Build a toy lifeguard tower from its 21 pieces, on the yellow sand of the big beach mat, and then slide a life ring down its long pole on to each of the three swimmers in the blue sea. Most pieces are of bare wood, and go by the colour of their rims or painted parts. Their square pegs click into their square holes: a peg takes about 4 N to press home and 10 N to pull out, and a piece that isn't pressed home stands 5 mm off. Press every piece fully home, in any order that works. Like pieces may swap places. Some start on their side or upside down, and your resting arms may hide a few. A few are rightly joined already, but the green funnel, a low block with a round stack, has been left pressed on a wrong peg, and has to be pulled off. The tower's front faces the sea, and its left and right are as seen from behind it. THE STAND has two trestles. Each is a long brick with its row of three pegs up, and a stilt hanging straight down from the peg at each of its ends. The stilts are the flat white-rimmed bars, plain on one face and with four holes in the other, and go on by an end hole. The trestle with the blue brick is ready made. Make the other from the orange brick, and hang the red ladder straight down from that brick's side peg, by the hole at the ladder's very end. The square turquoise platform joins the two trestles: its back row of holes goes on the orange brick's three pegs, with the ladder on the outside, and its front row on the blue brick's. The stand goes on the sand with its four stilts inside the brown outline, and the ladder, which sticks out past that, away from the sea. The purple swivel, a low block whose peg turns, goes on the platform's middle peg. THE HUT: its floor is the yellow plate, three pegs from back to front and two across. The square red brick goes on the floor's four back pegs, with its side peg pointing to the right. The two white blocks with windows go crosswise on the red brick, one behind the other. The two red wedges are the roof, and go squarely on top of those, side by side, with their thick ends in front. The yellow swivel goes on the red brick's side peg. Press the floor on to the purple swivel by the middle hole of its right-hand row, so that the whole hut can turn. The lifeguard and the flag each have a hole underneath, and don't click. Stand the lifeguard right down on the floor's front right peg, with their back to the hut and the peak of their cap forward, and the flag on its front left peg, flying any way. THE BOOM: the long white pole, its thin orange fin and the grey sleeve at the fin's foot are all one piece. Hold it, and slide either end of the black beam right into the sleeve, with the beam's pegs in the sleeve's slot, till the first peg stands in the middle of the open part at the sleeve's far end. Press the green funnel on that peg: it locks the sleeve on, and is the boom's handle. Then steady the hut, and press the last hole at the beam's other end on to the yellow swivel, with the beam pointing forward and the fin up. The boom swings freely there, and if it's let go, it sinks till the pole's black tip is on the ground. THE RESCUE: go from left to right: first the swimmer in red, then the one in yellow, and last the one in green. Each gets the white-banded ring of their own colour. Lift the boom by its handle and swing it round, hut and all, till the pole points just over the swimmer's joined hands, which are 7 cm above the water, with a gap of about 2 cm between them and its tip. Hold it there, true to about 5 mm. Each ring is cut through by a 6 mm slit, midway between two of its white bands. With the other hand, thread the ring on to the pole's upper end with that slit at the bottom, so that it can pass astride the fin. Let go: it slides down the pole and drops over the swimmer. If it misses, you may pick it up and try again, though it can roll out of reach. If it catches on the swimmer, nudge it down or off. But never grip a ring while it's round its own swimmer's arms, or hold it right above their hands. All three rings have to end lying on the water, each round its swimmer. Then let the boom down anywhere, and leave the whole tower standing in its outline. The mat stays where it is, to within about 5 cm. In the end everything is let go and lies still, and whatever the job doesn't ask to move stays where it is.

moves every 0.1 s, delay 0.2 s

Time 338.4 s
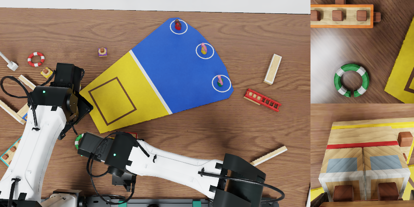C569 R481703294498595530400498501063 L440694312480597513565503576080

R499503497
R499503497
R499503497
R499503497
R499503497
R499503497
R499503497
R499503497
R500503496497499499490
R501503496497499498490
R500503496497499498490
R500503496497499498490
R500503496497499499490
R500503496497499499490
R500503496497499499490
R500503496497499498490
R500503496497499498490
R500503496497499499490
R500503495497499499490
R501503495496499498490
R501503495497499498490
R501503495497499499490
R500503495497499499490
R501503495496499498490
R501503495497499498490
R500503495497499499490
R500503496497499499490
R501503495496499498490
R501503495496499498490
R501503495496499499490
R500502495497499499490
R501503495496499499490
R501503495496499498490
R501503495496499498490
R500503495497499499490
R500502495497499499490
R501503495496499498490
R501503495496499498490
R500503495497499499490
R500492496498499501490
R500482496499499503490
R500473497499500503490
R500464497500500503490
R496457504502506509490
R494453512503512515490
R496458516501523522490
R498463520499533529490
